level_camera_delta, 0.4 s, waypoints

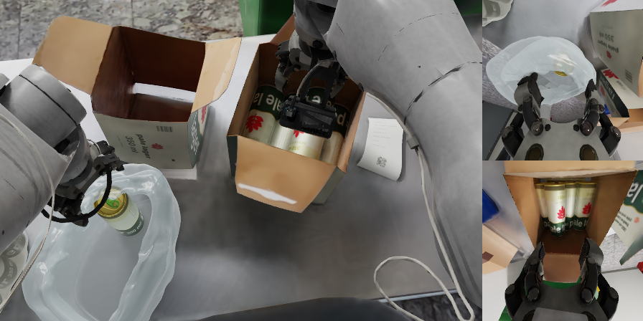R 103 642 364, 0 100 -1, -95 0 30, 69. L -218 694 215, 0 100 1, 60 -1 80, 85. Camera 912, 0 94 35, 100 0 0

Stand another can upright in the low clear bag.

R500500500500500500501 L497464495518537490501
